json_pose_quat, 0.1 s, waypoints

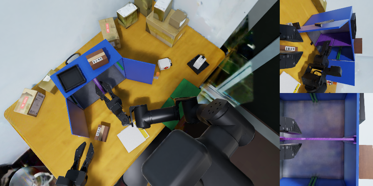R 561 -65 114, 99 -13 1, -13 -99 0, 24. L 352 186 167, 54 -75 -38, -81 -58 0, 25. Camera 163 26 1028, 21 -22 -95, -73 -69 0
{"right": {"position": [0.561, -0.065, 0.114], "rotation": [0.046, 0.703, -0.043, 0.708], "gripper": 0.024}, "left": {"position": [0.352, 0.186, 0.167], "rotation": [0.256, 0.737, -0.380, 0.497], "gripper": 0.025}}

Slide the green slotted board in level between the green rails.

{"right": {"position": [0.492, -0.072, 0.119], "rotation": [0.044, 0.701, -0.041, 0.711], "gripper": 0.025}, "left": {"position": [0.353, 0.187, 0.167], "rotation": [0.255, 0.737, -0.379, 0.499]}}
